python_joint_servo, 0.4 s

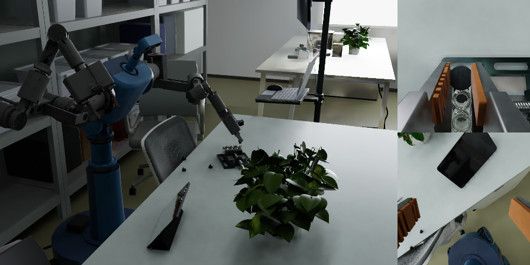R joints 111 8 -116 -64 -124 -100, 237 -487 381, 57 -1 -82, -51 -79 -34, 68. L joints -35 104 -50 -59 93 -94, 526 147 91, 45 27 -85, 51 -86 0, 16. Camera 988 -1676 805, -32 88 -34, 94 34 0
right.servo_j([1.940, 0.139, -2.025, -1.109, -2.171, -1.739])
right.gripper.move(0.068)
left.servo_j([-0.615, 1.819, -0.873, -1.032, 1.622, -1.640])
left.gripper.move(0.016)

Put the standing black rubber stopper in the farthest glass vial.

left.servo_j([-0.602, 1.817, -0.874, -1.021, 1.616, -1.641])
left.gripper.move(0.013)
